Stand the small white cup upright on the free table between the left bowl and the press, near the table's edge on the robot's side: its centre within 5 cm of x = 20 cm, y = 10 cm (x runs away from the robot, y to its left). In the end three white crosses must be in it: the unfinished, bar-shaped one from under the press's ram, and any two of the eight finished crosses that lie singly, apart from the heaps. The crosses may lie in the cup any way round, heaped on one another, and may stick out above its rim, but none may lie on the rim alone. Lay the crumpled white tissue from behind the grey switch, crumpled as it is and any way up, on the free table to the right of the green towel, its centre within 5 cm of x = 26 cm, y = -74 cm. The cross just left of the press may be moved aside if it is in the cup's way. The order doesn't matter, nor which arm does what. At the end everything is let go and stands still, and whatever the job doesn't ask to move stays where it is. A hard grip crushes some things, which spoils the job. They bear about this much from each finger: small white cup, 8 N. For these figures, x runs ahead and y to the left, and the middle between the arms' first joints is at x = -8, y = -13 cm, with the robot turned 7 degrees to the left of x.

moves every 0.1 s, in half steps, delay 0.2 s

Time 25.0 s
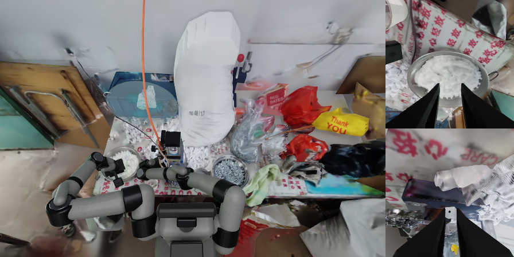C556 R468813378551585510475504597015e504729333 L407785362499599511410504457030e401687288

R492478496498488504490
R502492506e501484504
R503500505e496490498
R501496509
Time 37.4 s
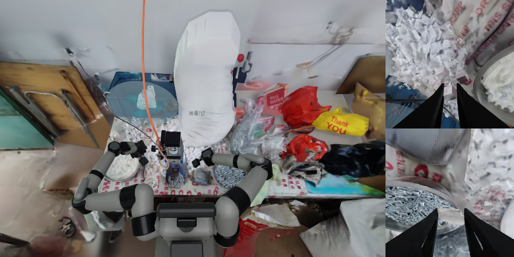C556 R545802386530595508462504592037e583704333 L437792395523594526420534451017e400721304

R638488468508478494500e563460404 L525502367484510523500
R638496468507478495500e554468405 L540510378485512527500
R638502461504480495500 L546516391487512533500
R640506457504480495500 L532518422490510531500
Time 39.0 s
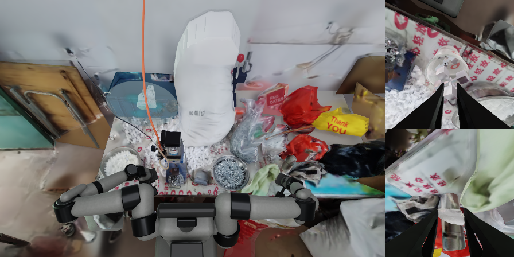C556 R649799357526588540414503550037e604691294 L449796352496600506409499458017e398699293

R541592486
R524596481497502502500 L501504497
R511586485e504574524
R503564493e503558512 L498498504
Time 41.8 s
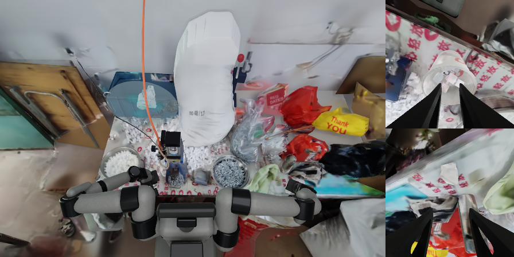C556 R660800350525588541412502548052e606693294 L450804354496600508409500459025e400703297

R497504495
R498502497
hold
hold
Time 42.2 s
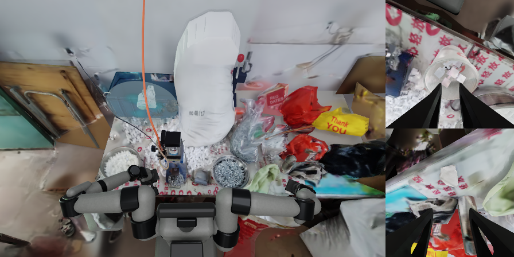C556 R659801349525588541412502548052e606693294 L450803356496600509409500459025e400703297

hold
L501478497
L499456496
L491436487
L474432476
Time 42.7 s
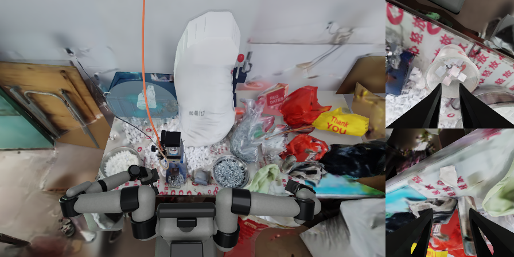C556 R659801349525588541412502548052e606693294 L451801356497599510409501459025e400701296

L457436469
L449442467
L452456470
L464464476
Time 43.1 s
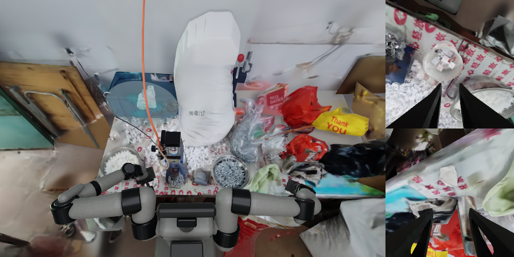C556 R659801349525588541412502548052e606693294 L445789352496599510409500459025e401691289

L486482483
L499492491
L505498494
L505498494
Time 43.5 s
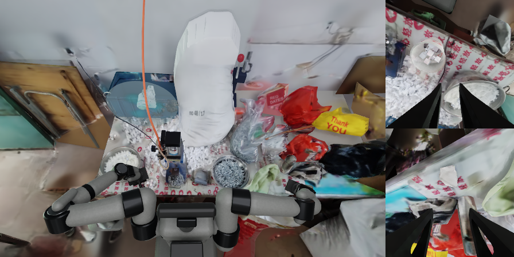C556 R659801349525588541412502548052e606693294 L439784349495599510409500458025e403684282

L505498494
L505498494
L504500495
L502500496
hold
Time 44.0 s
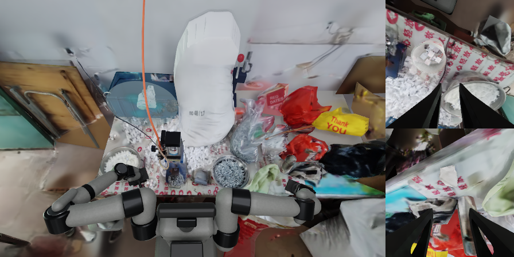C556 R659801349525588541412502548052e606693294 L439784349495599510409500459025e403684282

hold
hold
hold
hold
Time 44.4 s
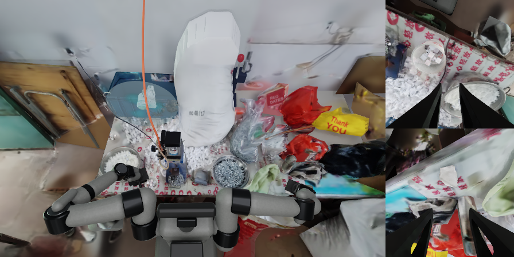C556 R659801349525588541412502548052e606693294 L439784349496599509409500459025e403683282

hold
hold
hold
hold
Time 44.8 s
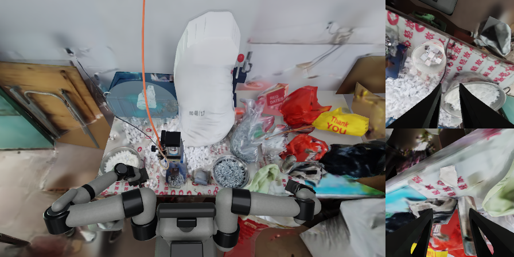C556 R659801349525588541412502548052e606693294 L439784348496599509409500459025e403683282

hold
hold
hold
hold
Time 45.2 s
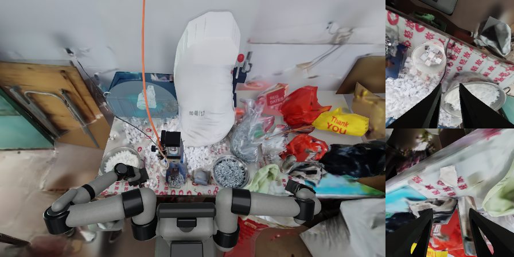C556 R659801349525588541412502548052e606693294 L439784348496599509409500459025e403683282

hold
hold
hold
hold
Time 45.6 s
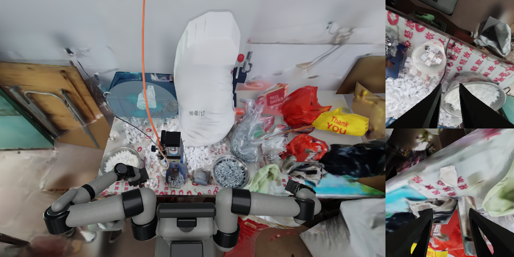C556 R659801349525588541412502548052e606693294 L439784348496599509409500459025e403683282

done
